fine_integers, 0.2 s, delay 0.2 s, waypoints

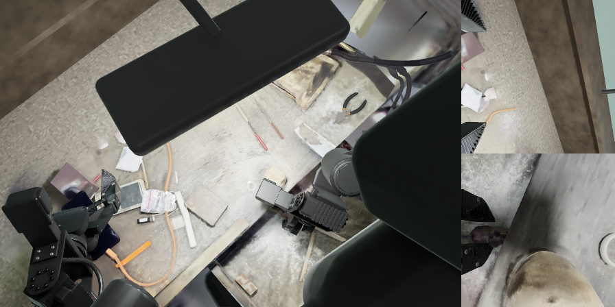R 124 -23 -93, 9 6 -99, 54 -84 0, 29. L 377 329 247, 79 -22 -57, -27 -96 -1, 108. Camera 114 169 906, 23 -14 -96, -53 -85 0
12392,-2289,-9338,-29765,-8777,-1615,2872,37733,32919,24713,26571,-3683,13887,10800

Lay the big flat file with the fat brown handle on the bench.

12392,-2289,-7338,-29779,-8769,-1657,0,37733,32920,24713,26571,-3683,13887,10800
